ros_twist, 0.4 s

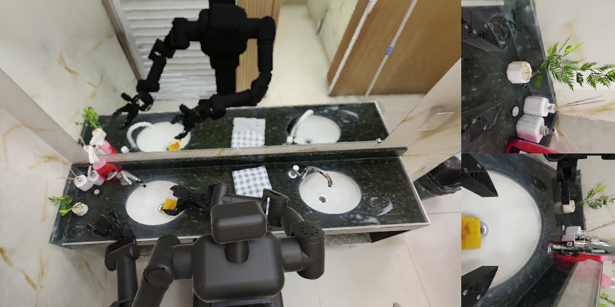R 352 345 36, 21 86 -47, 97 -24 0, 108. L 277 687 54, 51 80 -31, 84 -54 0, 88. Camera -95 13 1272, 49 -1 -87, -5 -100 -1

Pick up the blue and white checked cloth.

right_twist: {linear: {x: -0.017, y: -0.174, z: 0.090}, angular: {x: -0.29, y: 0.09, z: -0.13}}
right_gripper: {position: 0.108}
left_twist: {linear: {x: 0.000, y: 0.000, z: 0.000}, angular: {x: 0.00, y: 0.00, z: 0.00}}
left_gripper: {position: 0.088}
